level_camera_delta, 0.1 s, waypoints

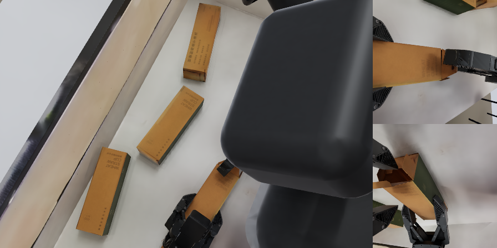R 95 825 109, -61 53 -58, -39 -85 -37, 60. L 46 858 22, 40 71 58, 82 0 -57, 66. Camera 901, 0 97 26, 100 0 0

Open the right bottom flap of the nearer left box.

R492500512500500501499 L500500499500501500489
